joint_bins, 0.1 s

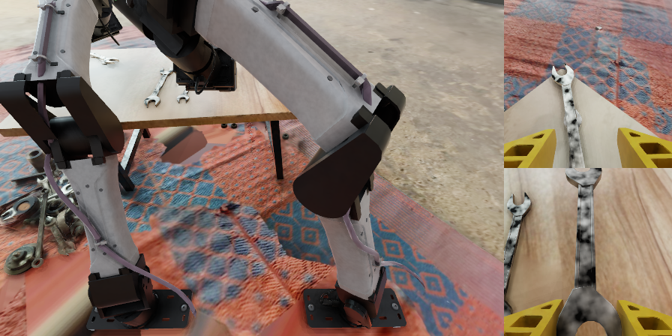R joints 54 117 143 -89 40 48, 338 64 336, 73 -9 -68, -9 -100 5, 34. L joints 10 128 151 -56 -27 -23, 548 401 358, 65 60 -48, 71 -70 9, 41. Camera -88 -3 554, 66 -1 -75, -1 -100 1

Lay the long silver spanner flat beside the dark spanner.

129 128 127 129 132 129 0 129 134 137 121 125 126 114
